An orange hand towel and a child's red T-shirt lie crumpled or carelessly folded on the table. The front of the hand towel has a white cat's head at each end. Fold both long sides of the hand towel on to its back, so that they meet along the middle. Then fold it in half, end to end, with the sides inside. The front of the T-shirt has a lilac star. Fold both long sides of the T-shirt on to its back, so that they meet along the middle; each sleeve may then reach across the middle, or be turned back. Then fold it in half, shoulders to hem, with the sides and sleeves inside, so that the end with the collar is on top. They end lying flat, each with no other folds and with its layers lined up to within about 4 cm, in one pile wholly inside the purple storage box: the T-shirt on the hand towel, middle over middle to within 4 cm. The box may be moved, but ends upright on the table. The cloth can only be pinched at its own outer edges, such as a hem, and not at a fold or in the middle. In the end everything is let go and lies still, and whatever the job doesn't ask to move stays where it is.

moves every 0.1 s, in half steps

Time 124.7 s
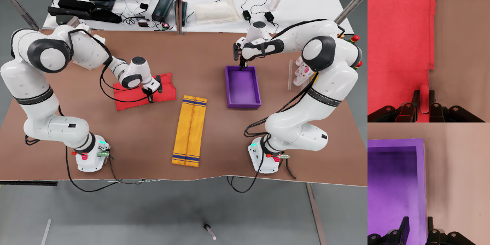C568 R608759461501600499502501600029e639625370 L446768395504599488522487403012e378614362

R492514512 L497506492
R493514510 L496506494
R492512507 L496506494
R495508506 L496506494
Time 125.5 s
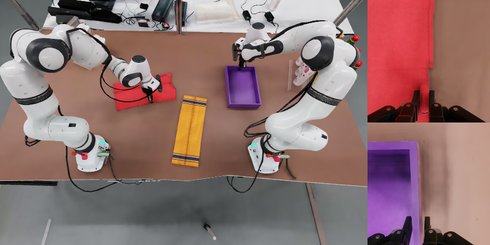C568 R606761463500600500501500600021e640627371 L445766395504598482524482405012e376614362

R499498497 L497422507473500491490
R502498496498500499493 L493414519473502491490
R504498495498500499493 L490410524471502491490
R504498495498500499494 L491400529467504491490
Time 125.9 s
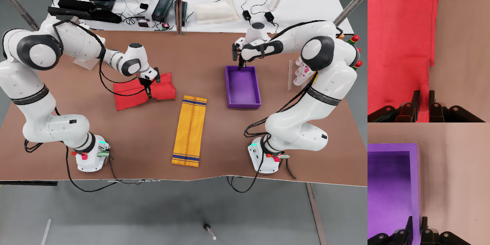C568 R606761463500600500501500600014e640627371 L444757398507595471524470408012e371613362

R504498497 L495416524473504491490
R504498497498500499487 L495430538472504489490
R501498498500500500487 L499444548469502487490
R501498498500500500488 L500452560463502484490
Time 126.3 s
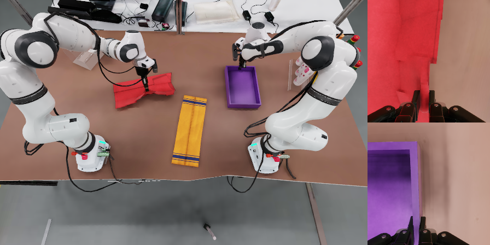C568 R607761462500600500501500600010e640627371 L440747407507591459524459412012e367615365

R501500498500500500491 L503464553468500484490
R501500498500500500491 L504480560464500483490
R501500498500500500491 L504490564462502482490
L504492571462502482490
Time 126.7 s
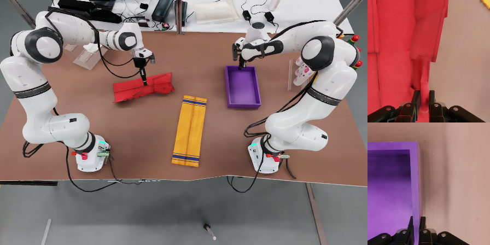C568 R607761462500600500501500600010e640627371 L437746415510585448523447419012e364623374

L504502580472502484490
L505510582482504487490
R497482505500502500491 L510528562490506488490
R494464513500504500491 L513538542495508491490
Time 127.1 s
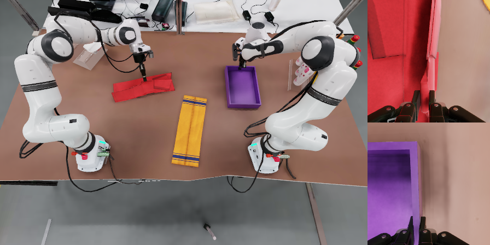C568 R607761462500600499501501600010e640627371 L435753428515578439523437426012e364638385

R479462539500516500491 L515526519497508492490
R464462565500530500491 L515510505499508493490
R463470562502526501491 L513490504499506493490
R447480572501532503491 L511482505502506492490
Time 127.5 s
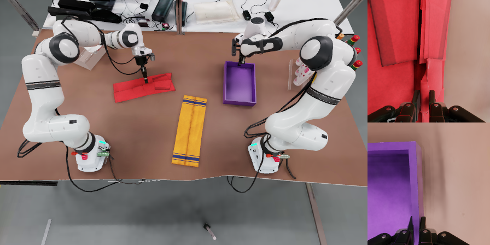C568 R604757468501600500512499599010e639628373 L436759428515577437522436427012e366644388

R443488577499534502491 L509482504502506492490
R439492575497540501491 L510486503502506492490
R433490574498544504491 L511492501502506492490
R427490567498546504491 L511490501502506492490
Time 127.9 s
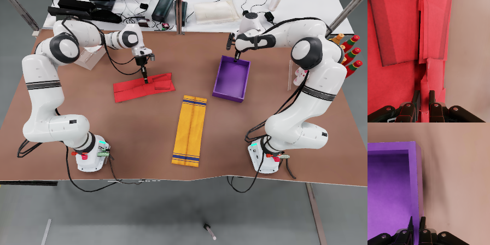C568 R598757477502600500530499595010e634635378 L436760428515576437522435427012e366645388

R426490562498546504491 L512490503503506493490
R426490553498546504491 L512488503503506493525
R423490545498546504491 L511488505503506493525
R420488537500546504491 L508484511507506495525
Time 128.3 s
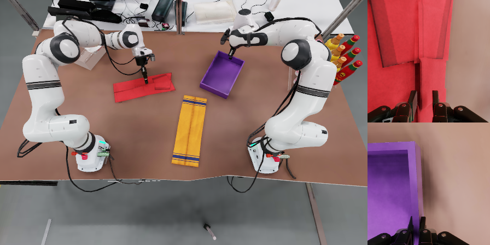C568 R590757483502600500550499586010e628641383 L436760428514577438522436426026e366645388

R418488531500546504491 L506476516509506495516
R417488524500546504491 L504468520512504497500
R414488521500546504491 L501462521514504498500
R415490514500542504491 L499458520513504500500
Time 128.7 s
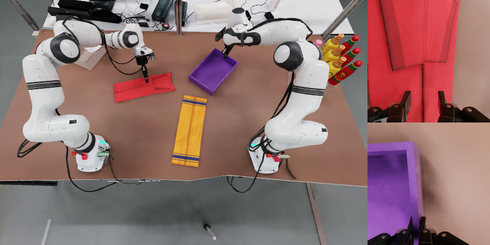C568 R581758485502600500568499573010e623644385 L436761432515579441521439423036e366644388

R420490510500538504491 L497454516513506500500
R428490507500532504491 L495454511513506502500
R445488509500522504491 L496460503509504500500
R455492509500518504491 L496462498509504500500
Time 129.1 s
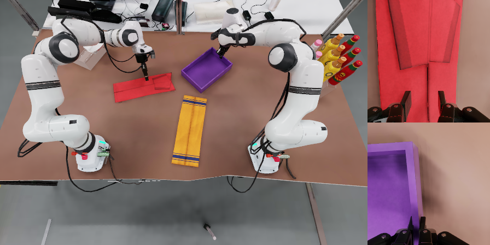C568 R573758485502600499578499563010e618646386 L436759435514582445521443421036e366643388

R463496509500516504491 L495466496506504501500
R463500509500514504491 L495466493506504501500
R461502508500514504491 L495466493506504501500
R458502509502512505491 L495466493508504502500
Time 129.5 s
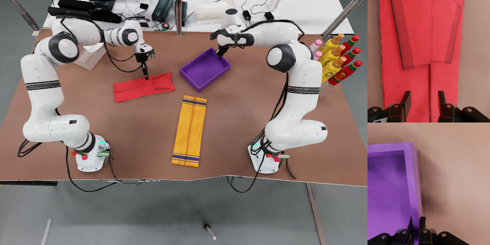C568 R572760485502600499581499559010e617648386 L436758436514583446521444420036e366642387

R456502508503512504491 L495466493508504502500
R458502509503512504491 L493464492506504501500
R462498510503510504491 L494466490505504503500
R465496512503508504491 L494468488
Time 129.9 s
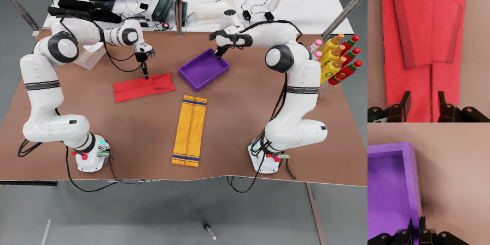C568 R570761484502600499583499556010e616649386 L436758437514584447521446419036e366641387

R470496512503506504491 L494468488
R471496510503506504491 L495470487
R472496511503506504491 L493470488
R472494511503506504491 L494472488
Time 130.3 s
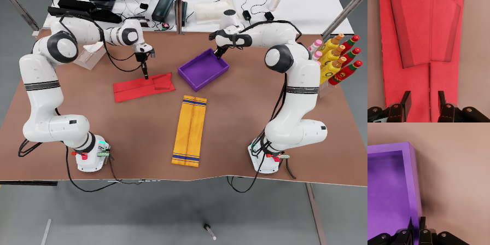C568 R569761484501600499584500555010e616649386 L436757436512584448521447418036e367640386

R472494511 L495476491
R478496509 L498484495
R488496507 L501494498
R500496504 L503500499
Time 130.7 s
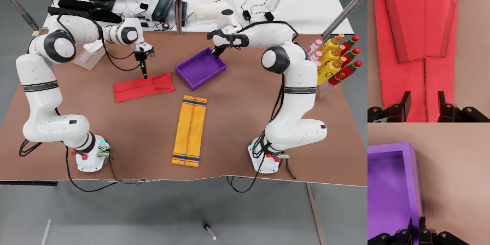C568 R565761485501600499585500553010e613650386 L435753435510586450520449417036e367636384

R505496503 L504504500498496495500
R508496502 L504504500498498495500
R506496501 L506502501
R506496501 L509500500
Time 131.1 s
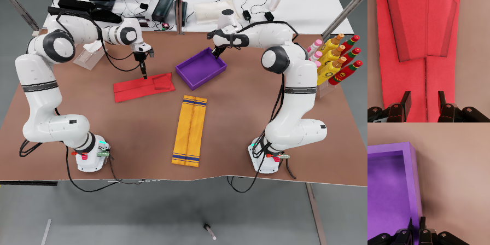C568 R566761486500600500585500553010e613650386 L434754435512585449521448417036e366636384

R505496498 L511500501
R504496497 L508500502
R502496496 L505502503
R500496496 L503502504
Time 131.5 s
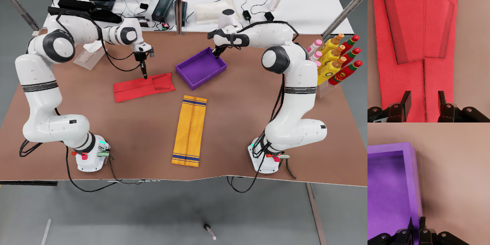C568 R566761486500600500585500552010e613650386 L435754434512585449520448417036e366636384

R500496496 L503502504
R500496496 L503502504
R500496496 L503502504
R500496496 L503502504
R500498496 L503502504
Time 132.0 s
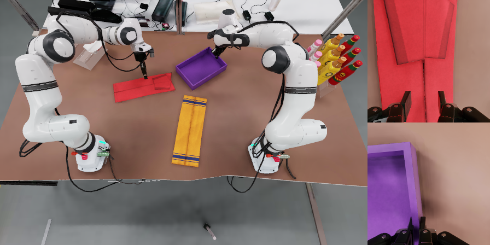C568 R566761486500600500585500553010e614650386 L435754434513585449520447417036e366637384

R501498494 L503500504
R501498494
R501498494
R503498495
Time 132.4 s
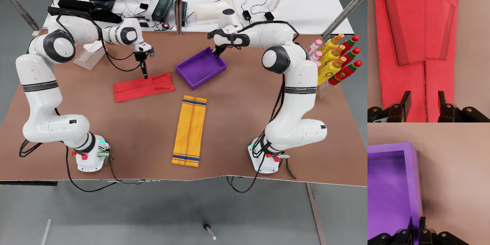C568 R566760486500600500584500554010e614650386 L436754435513585449520447417036e366637384

R503498495
R503498495
R503502495 L509500471502502501500
R503504495 L521500443506504501500
R502508496 L530500419510506503500
R502508496 L518498422511504505500
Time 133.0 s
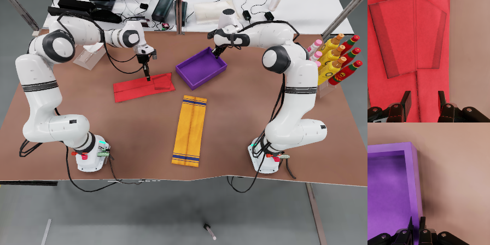C568 R566760486500600500584500554010e614650386 L440755431514585450517448416036e366636384

R502508496498500499523 L509492413512502508500
R502508496498500499523 L502488410515502510500
R502508496498500499523 L506486401515502510500
R504510497498500499513 L497486414514500509500
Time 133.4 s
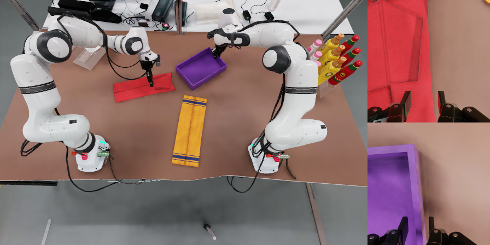C568 R566759486499600500584501554032e614649386 L447755419512587453512452413036e368630379

R505516498 L495488413515500510500
R505516498 L495490413515498510500
R503516499 L502492405518500509500
R502514501 L495492420515498510500
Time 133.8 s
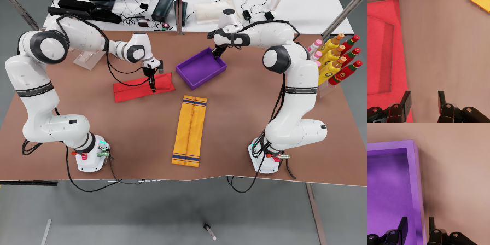C568 R566760485500600499584501554033e614649386 L452755407511590457510456411036e369623374

R500482504 L495492418515500510500
R499448506 L495492418515500510500
R499418506 L501494411518500509500
R500414504 L496494425515498510500
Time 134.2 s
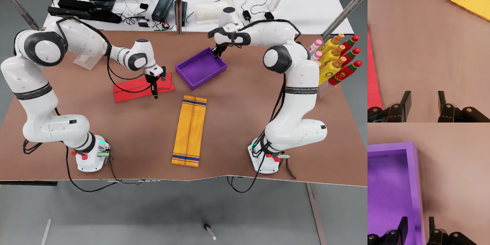C568 R567758485500600499584500554033e614648386 L455754398511591460508460409036e371619370

R484430474500492500500 L496494420517498511500
R471454446499484502500 L496494420520500510500
R460476418496476503500 L502494414520500510500
R468488424496480503500 L495496429518500509500
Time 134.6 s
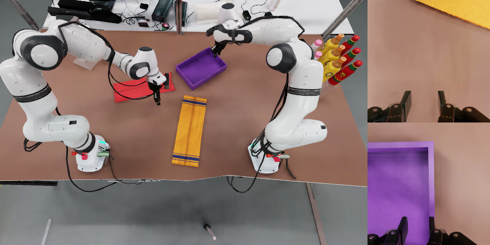C568 R562750480501600498580501560033e614642383 L461754384509593465506465407036e375615364

R469486423499480502500 L493496428520498510500
R471484422501478503500 L495496429521498508500
R467480413501474503500 L499496420521500508500
R475480428503480504500 L493496437518498509500
